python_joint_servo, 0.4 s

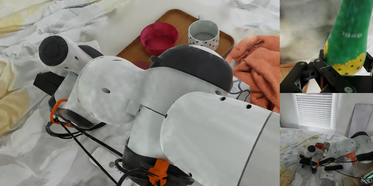R joints 66 87 -29 -51 11 161 85, 580 645 20, 52 20 -83, 31 86 41, 64. Camera -122 205 862, 57 23 -79, 13 -97 -18
arm.servo_j([1.148, 1.514, -0.500, -0.892, 0.193, 2.809, 1.482])
arm.gripper.move(0.064)

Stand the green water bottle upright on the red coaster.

arm.servo_j([0.958, 1.153, -0.216, -1.328, 0.063, 3.029, 0.906])
arm.gripper.move(0.025)
